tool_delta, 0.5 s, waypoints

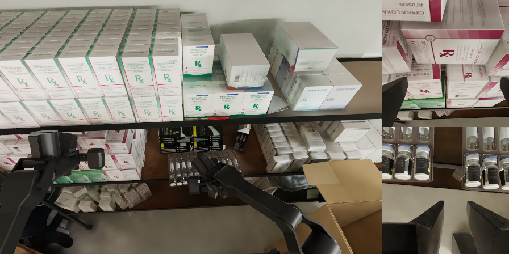R 81 743 351, -1 90 43, 99 -4 12, 21. L -361 564 376, -2 65 76, 100 1 2, 86. Camera 853, 0 75 66, 100 0 0

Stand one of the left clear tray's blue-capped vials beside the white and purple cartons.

R558450579490443496503 L500500500
